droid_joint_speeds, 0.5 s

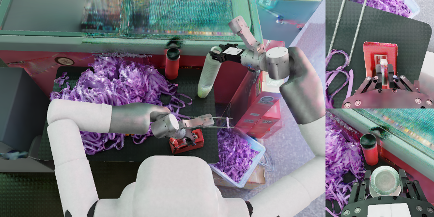R joints 89 58 -69 -93 84 55 10, 571 -184 347, 64 52 -58, 63 -78 0, 44. L joints -92 20 108 -110 -103 39 19, 323 -112 91, 15 -51 -85, -96 -28 0, 9. Camera -18 34 1106, 42 -2 -91, 0 -100 2

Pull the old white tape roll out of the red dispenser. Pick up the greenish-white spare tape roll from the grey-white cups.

[-0.10, 0.26, -0.03, -0.37, -0.23, -0.38, 0.18, 0.53, -0.14, 0.23, -0.14, -0.14, -0.20, 0.09, -0.08, 1.00]
